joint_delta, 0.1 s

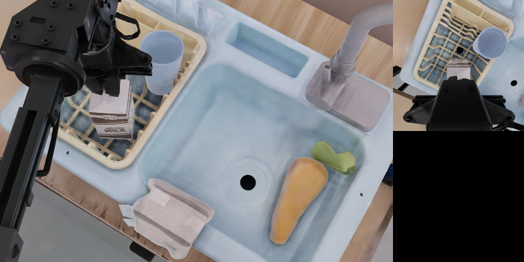R joints 22 0 6 -1 82 -6, 284 104 125, 0 0 -100, 46 -89 0, 3. Camera 91 -119 710, 31 19 -93, 51 -86 0

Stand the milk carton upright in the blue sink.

R500496430502569496497
